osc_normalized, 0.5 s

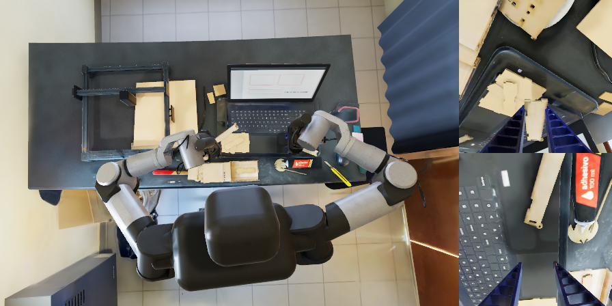R 290 -273 103, 0 5 -100, -99 16 0, 40. L 333 22 109, 15 -24 -96, 86 52 1, 25. Camera 175 -14 1234, 9 -1 -100, -13 -99 0

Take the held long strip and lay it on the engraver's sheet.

[-0.134, -0.347, -0.069, -0.027, 0.004, -0.263, 0.21, 0.074, 0.179, -0.025, -0.015, -0.019, 0.291, 1.00]
